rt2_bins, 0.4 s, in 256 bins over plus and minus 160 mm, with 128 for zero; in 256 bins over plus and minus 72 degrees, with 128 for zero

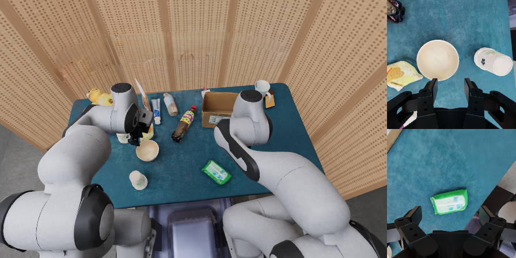R 313 -222 248, -5 3 -100, -84 -55 2, 85. L 387 213 219, -11 4 -99, -97 22 11, 40. Camera -99 -30 1120, 50 -2 -86, -6 -100 -2

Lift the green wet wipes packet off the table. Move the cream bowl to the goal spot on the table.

0 124 154 89 132 130 187 0 162 108 78 130 137 113 134
